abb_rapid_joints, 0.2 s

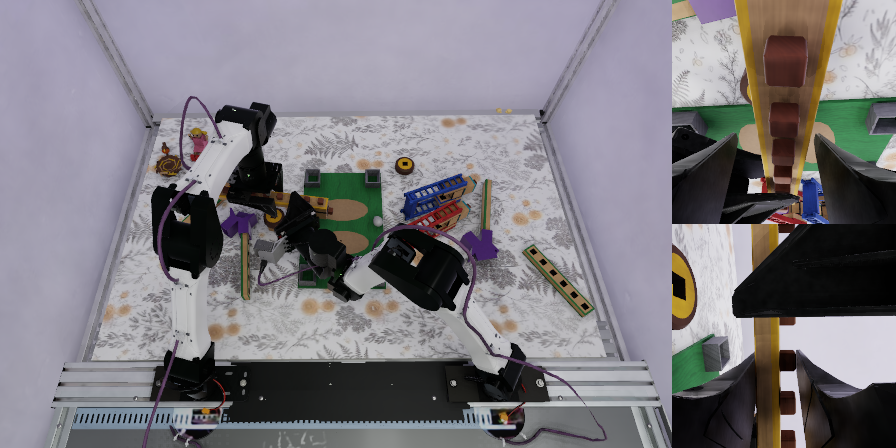R joints 57 133 65 69 20 -89, 387 124 108, 80 61 2, -1 -2 100, 27. L joints -15 124 115 -84 0 -96, 389 171 101, -4 3 -100, 99 -14 -5, 62. Camera -169 11 944, 51 1 -86, 1 -100 -1
T_ROB_R: MoveAbsJ [56.8,133.0,65.1,69.3,19.7,-89.5], vmax, fine, tool0;
T_ROB_R: g_MoveTo 26.8;
T_ROB_L: MoveAbsJ [-14.6,124.2,114.8,-83.8,-0.3,-96.2], vmax, fine, tool0;
T_ROB_L: g_MoveTo 62.2;

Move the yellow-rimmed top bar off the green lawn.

T_ROB_R: g_MoveTo 0.0;
T_ROB_L: MoveAbsJ [-14.5,122.8,112.1,-79.9,0.0,-96.7], vmax, fine, tool0;
T_ROB_L: g_MoveTo 62.4;
